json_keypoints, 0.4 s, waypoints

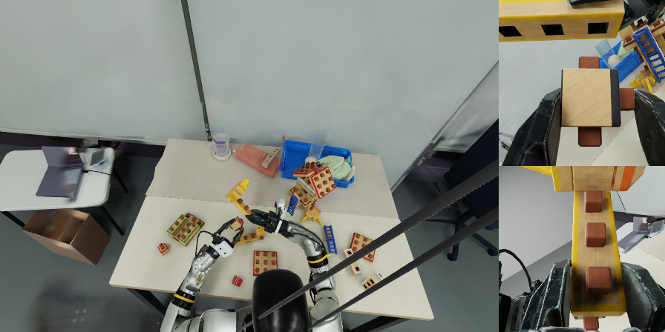R 335 62 259, 30 95 11, 85 -21 -48, 31. L 314 105 212, 76 -64 16, -46 -68 -57, 42. Camera -103 78 1016, 66 -1 -75, 2 -100 3
{"right": {"points": [299.0, -51.7, 245.1, 313.6, 67.3, 271.0, 357.2, 56.3, 246.3]}, "left": {"points": [223.6, 181.8, 193.9, 299.9, 84.1, 194.8, 328.7, 126.8, 230.1]}}

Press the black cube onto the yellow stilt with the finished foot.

{"right": {"points": [298.9, -51.7, 245.3, 326.9, 64.0, 263.5, 343.9, 59.6, 253.9]}, "left": {"points": [223.4, 180.3, 194.0, 309.1, 96.9, 208.0, 318.3, 110.7, 219.2]}}
